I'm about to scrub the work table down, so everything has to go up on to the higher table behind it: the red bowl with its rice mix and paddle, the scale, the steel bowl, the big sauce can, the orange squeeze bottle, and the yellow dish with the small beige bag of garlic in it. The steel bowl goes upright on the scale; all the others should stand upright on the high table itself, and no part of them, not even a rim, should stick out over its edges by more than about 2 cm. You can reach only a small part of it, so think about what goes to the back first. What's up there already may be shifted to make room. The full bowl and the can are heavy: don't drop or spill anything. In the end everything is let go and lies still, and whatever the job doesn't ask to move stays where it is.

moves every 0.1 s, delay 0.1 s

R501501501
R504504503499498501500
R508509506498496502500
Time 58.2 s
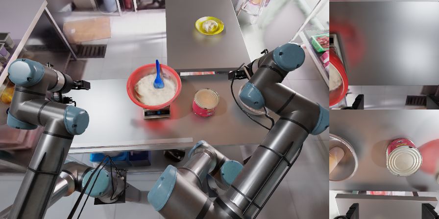C562 R582663377498588547400501493088 L403665365495589546400498494087

R514516509498492504500
R519522513497489505500
R526527516498487507500
R531532518499484509500
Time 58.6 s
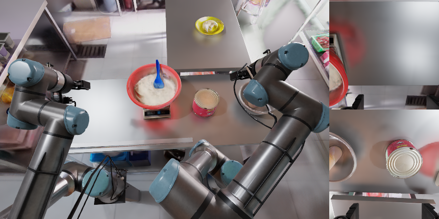C562 R585667379492589545401497486088 L403665365495589546400498494087

R537536519500483510500
R543538519502482512500
R549540519505481513500
R554541518509481514500
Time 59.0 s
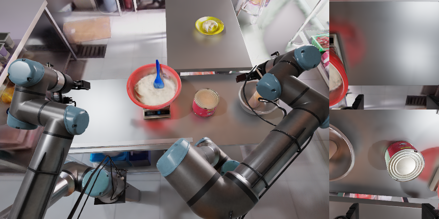C562 R593675383479588543404490474088 L403665365495589546400498494087

R559540516513482514500
R564538514517484514500
R568537511520487514500
R571535507523489512500
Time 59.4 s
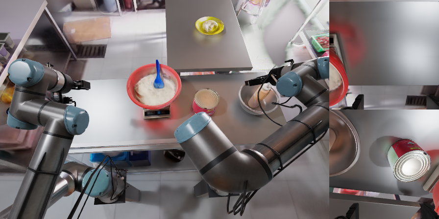C562 R606685388462580546411482458088 L403665365495589546400498494087

R574533504525492511500
R575531500527495509500
R576529497527498507500
R575527494527501504500
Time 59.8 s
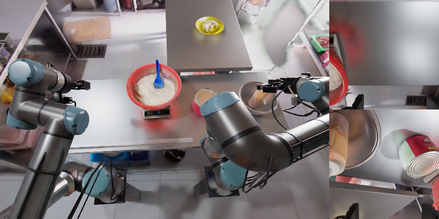C562 R623693389450566557417482448088 L403665365495589546400498494087

R572526491526503502500
R568523489524505501500
R561521487522506500500
R553518487518506499500
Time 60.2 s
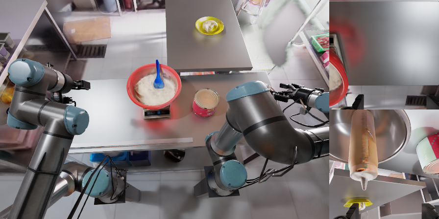C562 R641699388449550570416491446088 L403665365495589546400498494087

R543515488515505499500
R531511491510504499500
R520507494507503499500
R512504497504502499500
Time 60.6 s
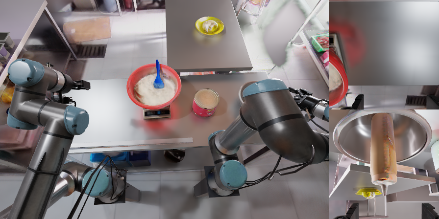C562 R651703385453541578414498449088 L403665365495589546400498494087

R507502498
R503501499
hold
hold
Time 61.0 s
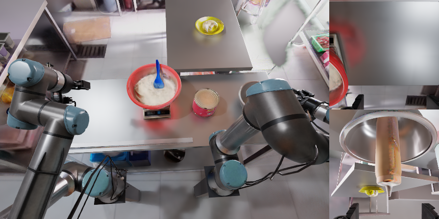C562 R654704385454539580413500450088 L403665365495589546400498494087

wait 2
R498505503
R496509507
R494513510
R492516512
R491517513
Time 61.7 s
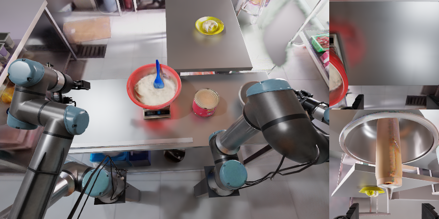C562 R653706386454539580413500450088 L403665365495589546400498494087

R491517513
R491518512
R491519512
R492520512
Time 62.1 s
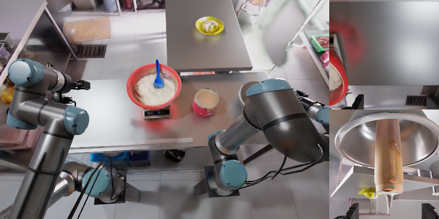C562 R651710389454539580413500450088 L403665365495589546400498494087

R492520512
R492521512
R493520511
R492519512
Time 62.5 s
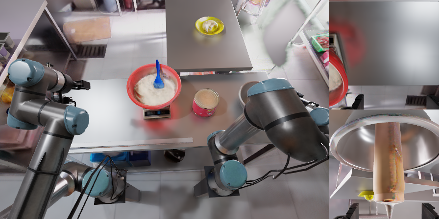C562 R649715391454539580413500450088 L403665365495589546400498494087

R492519512
R492519512
R493519512
R493518512
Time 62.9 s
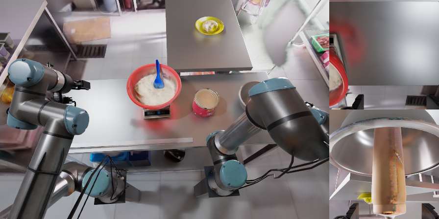C562 R648719394454539580413500450088 L403665365495589546400498494087

R493516511
R494514510
R494512510
R494509510
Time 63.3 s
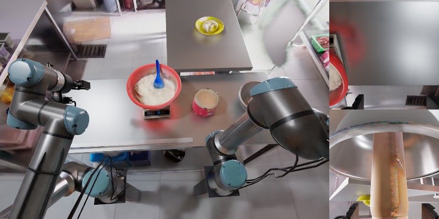C562 R646724397454539580413500450088 L403665365495589546400498494087

R494508510
R494506510
R495505509
R495505509
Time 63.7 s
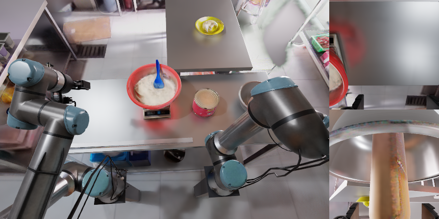C562 R645726399454539580413500450088 L403665365495589546400498494087

R495504508
R496504507
R496503506
R496503506
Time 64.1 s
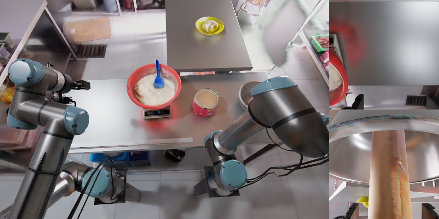C562 R644727401454539580413500450088 L403665365495589546400498494087

R497503505
R497502505
R497502504
R497502504
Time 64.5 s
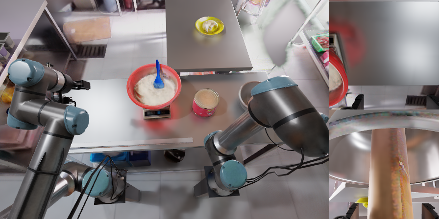C562 R643727402454539580413500450088 L403665365495589546400498494087

R497502504
R497502504
R498502504
R498502504
